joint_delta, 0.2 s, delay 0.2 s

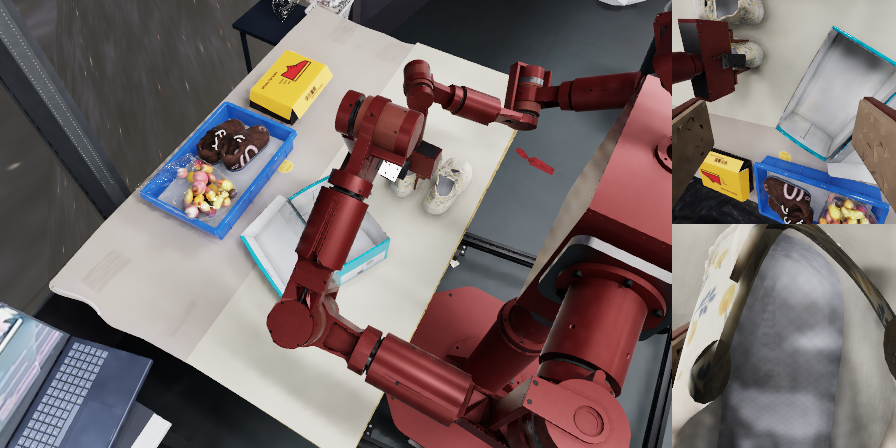R joints 148 -91 -123 -62 29 113 -58, 430 -160 28, -1 0 -100, 100 1 -1, 58. L joints -1 86 -31 -88 -89 97 93, 406 84 334, 4 -40 -92, -5 92 -40, 62. Camera 159 593 1062, 29 -44 -85, -84 -54 -1

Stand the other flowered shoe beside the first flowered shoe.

R501498499497497503502516 L506500504500501500499501
